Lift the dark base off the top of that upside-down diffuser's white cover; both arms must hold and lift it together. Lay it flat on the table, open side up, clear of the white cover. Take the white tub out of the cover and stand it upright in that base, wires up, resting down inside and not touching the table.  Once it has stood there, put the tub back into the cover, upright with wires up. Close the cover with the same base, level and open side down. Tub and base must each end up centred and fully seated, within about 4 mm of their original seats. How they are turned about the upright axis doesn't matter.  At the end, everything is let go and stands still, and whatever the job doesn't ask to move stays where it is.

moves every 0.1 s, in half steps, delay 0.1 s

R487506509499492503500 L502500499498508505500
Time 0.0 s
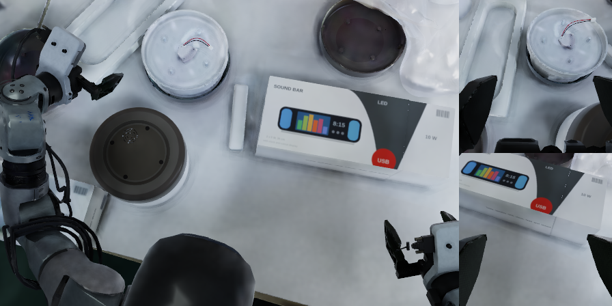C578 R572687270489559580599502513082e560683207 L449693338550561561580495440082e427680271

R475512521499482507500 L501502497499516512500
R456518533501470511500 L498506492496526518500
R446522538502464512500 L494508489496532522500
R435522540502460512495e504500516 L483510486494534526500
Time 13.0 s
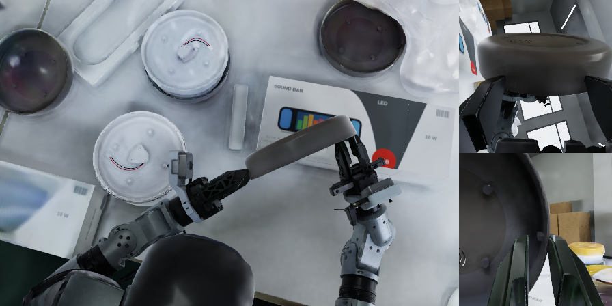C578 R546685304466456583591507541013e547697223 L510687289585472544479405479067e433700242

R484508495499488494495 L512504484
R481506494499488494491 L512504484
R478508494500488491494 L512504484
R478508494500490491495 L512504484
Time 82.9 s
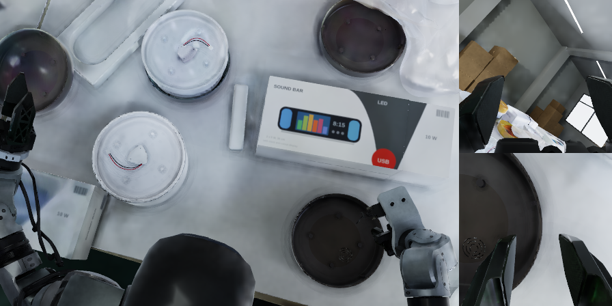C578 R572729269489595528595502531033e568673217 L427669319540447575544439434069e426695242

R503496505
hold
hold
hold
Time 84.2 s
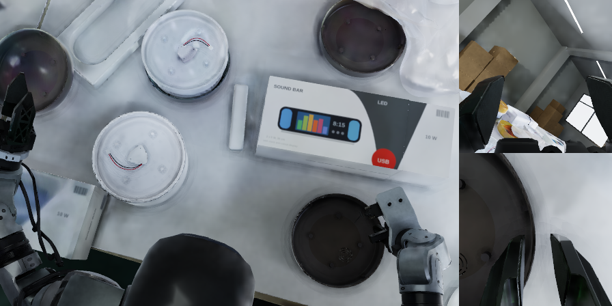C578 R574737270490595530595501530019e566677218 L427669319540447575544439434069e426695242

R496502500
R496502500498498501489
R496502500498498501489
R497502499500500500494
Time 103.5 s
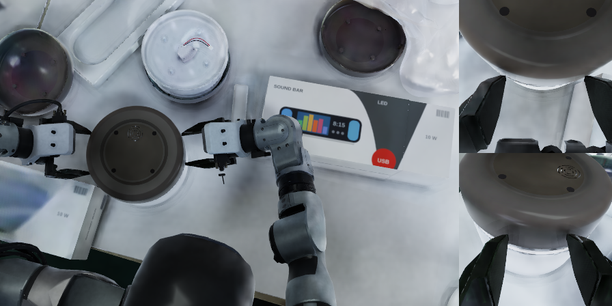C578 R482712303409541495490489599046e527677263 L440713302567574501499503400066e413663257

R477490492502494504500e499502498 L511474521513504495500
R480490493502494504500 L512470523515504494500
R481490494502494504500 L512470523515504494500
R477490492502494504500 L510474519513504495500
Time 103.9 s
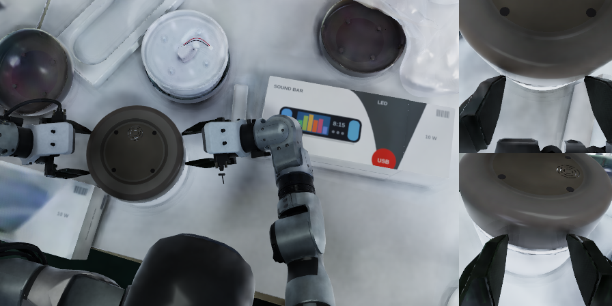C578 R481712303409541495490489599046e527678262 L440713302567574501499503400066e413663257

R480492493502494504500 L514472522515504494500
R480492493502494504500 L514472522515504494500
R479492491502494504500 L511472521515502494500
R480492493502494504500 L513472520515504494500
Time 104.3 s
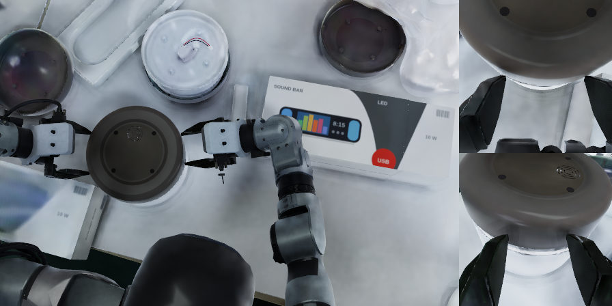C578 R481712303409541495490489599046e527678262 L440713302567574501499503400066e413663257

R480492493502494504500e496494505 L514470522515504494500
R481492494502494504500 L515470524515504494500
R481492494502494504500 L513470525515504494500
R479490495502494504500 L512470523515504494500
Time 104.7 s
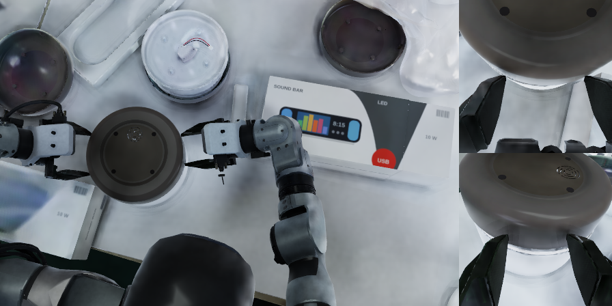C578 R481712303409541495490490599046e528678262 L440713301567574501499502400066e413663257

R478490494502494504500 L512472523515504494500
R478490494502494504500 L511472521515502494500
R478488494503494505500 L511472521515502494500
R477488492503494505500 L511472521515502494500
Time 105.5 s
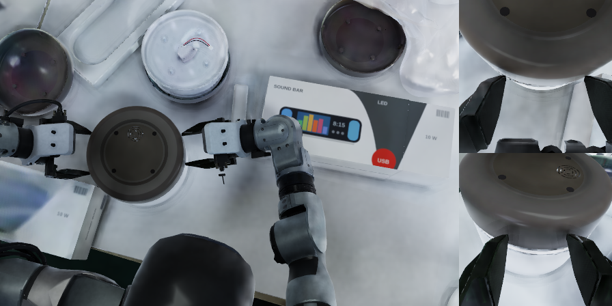C578 R482712303409541495490489599046e527678262 L440713302567574501499503400066e413663257

R478492494502494504500 L511472521515504494500
R478490494502494504500 L512470523515504494500
R479490495502494504500 L512470523515504494500
R478488494503494505500 L512472523515502494500
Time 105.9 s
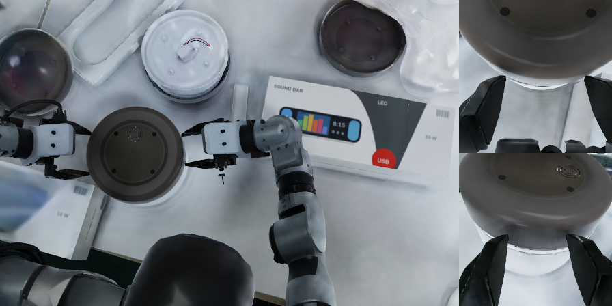C578 R481713303409541495490490599046e527678263 L440713301567574501499503400066e413663257

R478488494503494505500e498500501 L512472523515502494500
R478490496501496497500 L512472526512502493500
R478494498501496488500 L510472527511504494500
R478494496502496483500 L510476527511504494500
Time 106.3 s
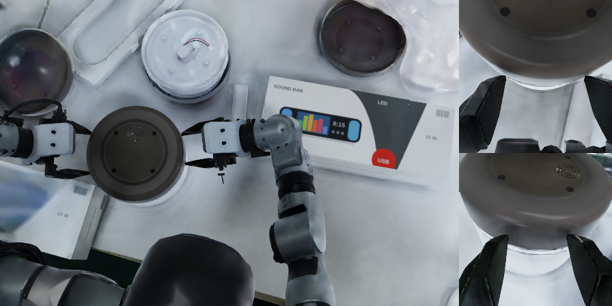C578 R482713303409542495490491599046e528678262 L440712302567574501499503400066e413663257

R476494493504496482500 L509482520510502497500
R472492495505494488500 L508486519510500497500
R474494494506494494500 L508486519512502498500
R476496493504494500500 L509486520514502497500
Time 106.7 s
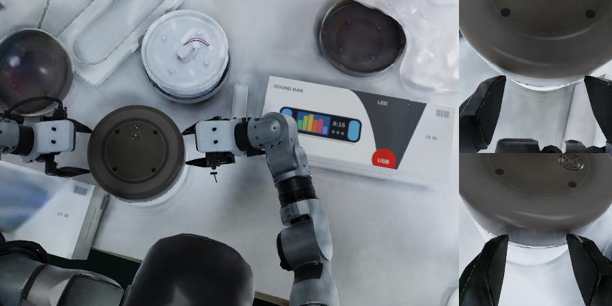C578 R482714303415552496491492599046e530681260 L440713302567574500498501400066e414665258

R476496493504492503500e495490507 L509488520513502495500
R477496495503492505500e493488508 L510486522515502494500
R475496491501492506500 L510484522515504494500
R474496494502494508500 L509484520514504497500
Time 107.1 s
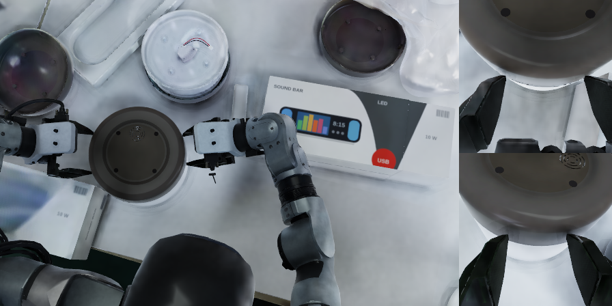C578 R482716303416554496490491599046e530680261 L440715302567574500499501400066e414666258

R476496493503494505500 L510484522514504497500e503494510
R476494493503494505500 L510482522513504495500
R476492493503494505500 L510478519512502493500
R477492492501494506500 L510476519512500493500
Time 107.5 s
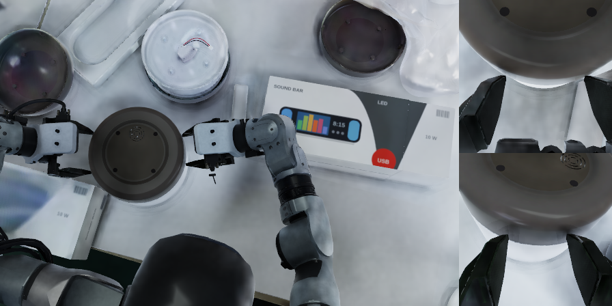C578 R482716303416554496490491599046e530680261 L440716303566575500498502400066e414666259

R477492492500494504500 L512476518512502493500
R478492494500494504500 L513476520512502493500
R478490494500494504500 L510476519512502493500
R478490494500494504500 L511476521512502493500
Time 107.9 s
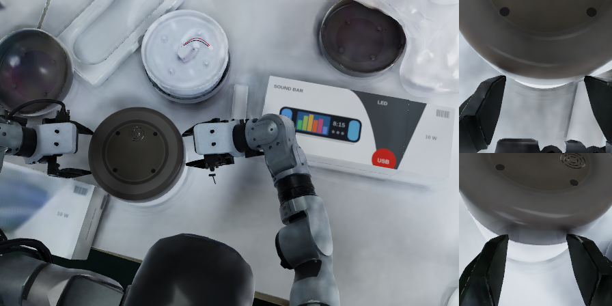C578 R482717303416554496490491599046e530680261 L440716302566575500498502400066e414666259

R477490492501496506500 L511476521512502493500
R478490494501496506500 L511476521512502493500
R477488495503494505500 L511476521512502493500
R478490494500494504500 L511476521512502493500
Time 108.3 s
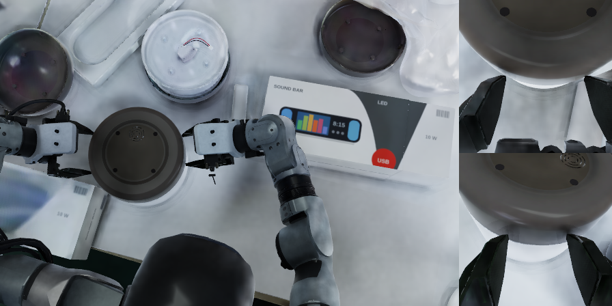C578 R482717303416554497490491599046e530680261 L440716302566575500498502400066e414666259

R478490494500494504500 L510476519512502493500
R477488492501494506500 L511476521515502494500
R477488492501494506500 L511476521515502494500
R476492493503494505500 L512478518512502493500
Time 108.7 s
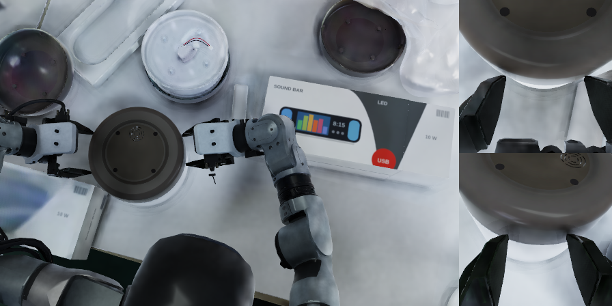C578 R482717303416554496490491599046e530680261 L440716302567575500498502400066e414666259

R477494495503494505500 L512478518512502493500
R484498495502496504500 L508478519512500496500
R489498497498498501500 L503480519511500499500
R495496498 L499480519511500499500
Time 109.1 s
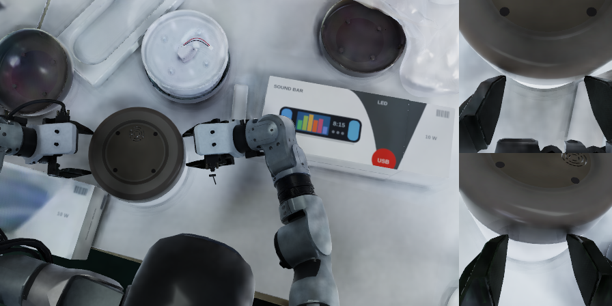C578 R482717303416554496490491599046e529680261 L440716302566575500498502400066e414666259

R500498500499500498500 L495482516509498500500
R504498500500500500506 L490480519509498500500
R506496499500500500506 L486478521509498500500
R516494500500500500510 L478470523509498500500
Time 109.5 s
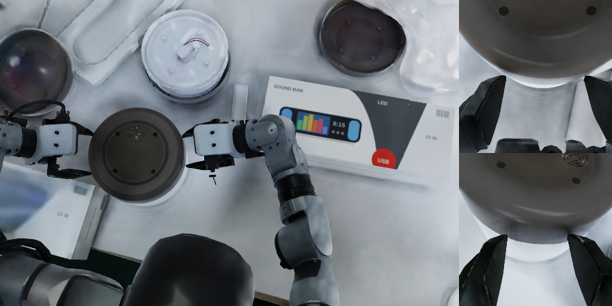C578 R482717303416554496489491599049e530680261 L439716302567575500497502400066e414666259

R524492503500502500507 L469464523509498500500
R530482502498502501505 L463454524509496500500
R536472503 L461448528511496499500
R539464504 L457446526512496501506
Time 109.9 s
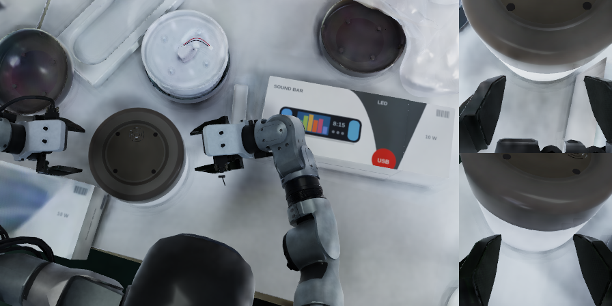C578 R486716303416555495489491599058e533681260 L435713303567574499496502400066e415666260

R536462503 L458444527512496501506
R524472503 L469460519509496500500
R511484503e516490500 L481472515507496501500
R500492504e508492502 L489488508
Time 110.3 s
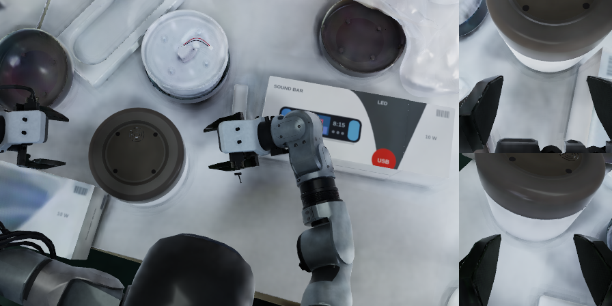C578 R492711303416554495489491599058e538680259 L431707305567574501496504400071e416664263

R499496503 L491484512507496501500
R498496505 L490482515507496501500
R501494506 L492482515507496501500
R501494506 L495488512507498501500
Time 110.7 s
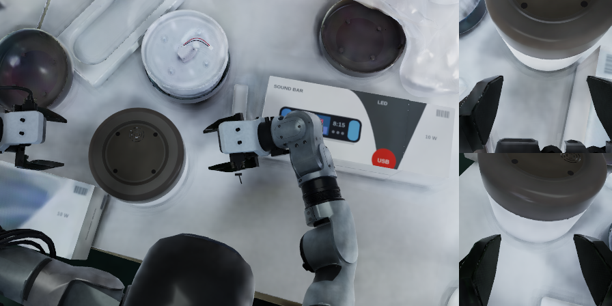C578 R492711302416554495488492599058e539680259 L430706305567574501497504400071e416663263

R503496505 L496494505
R502496504 L497496504
L499496503
hold
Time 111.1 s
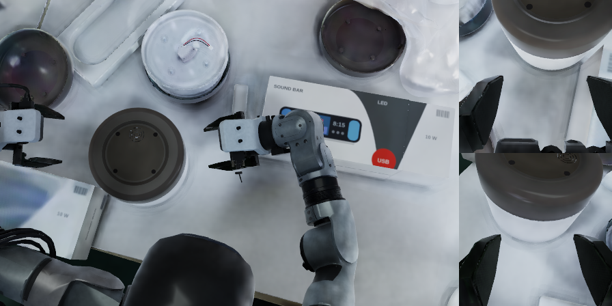C578 R492711303416554495489492599058e539679259 L429705306567574503497506400071e416663263

hold
hold
hold
hold
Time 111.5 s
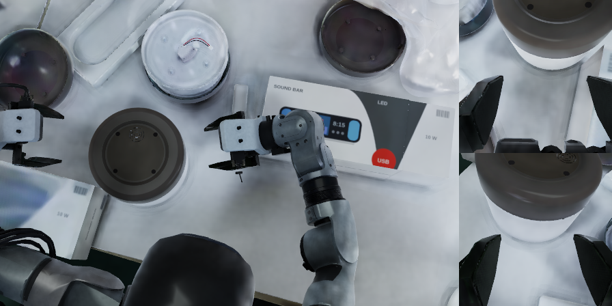C578 R492711303416554496489492599058e539679259 L429705306567574503497507400071e416663263

hold
hold
hold
hold
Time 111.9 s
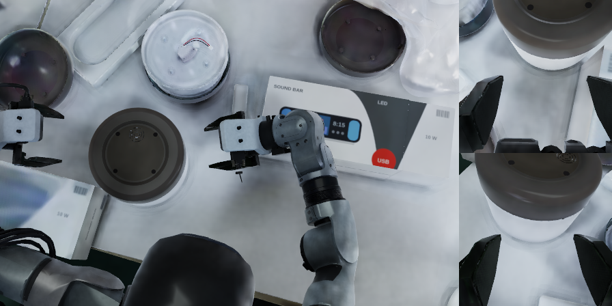C578 R492711303416554496490492599058e539679259 L429705306567574503497507400071e416663263

hold
hold
hold
hold
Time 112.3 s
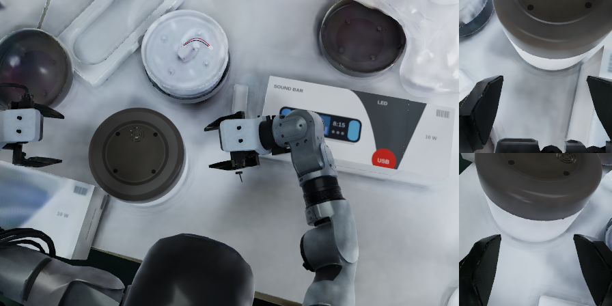C578 R492711303416554496490492599058e539679259 L430705306567574503497507400071e416663263

hold
hold
hold
hold
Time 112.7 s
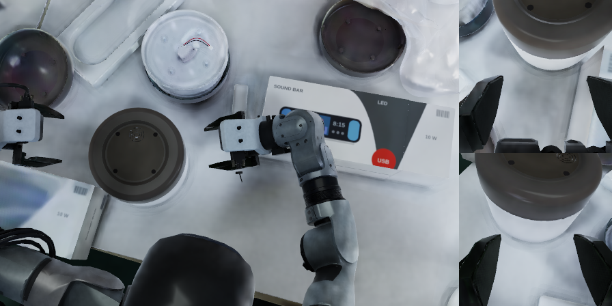C578 R492711303416554496490492599058e539679259 L430705306567574503497507400071e416663263

done
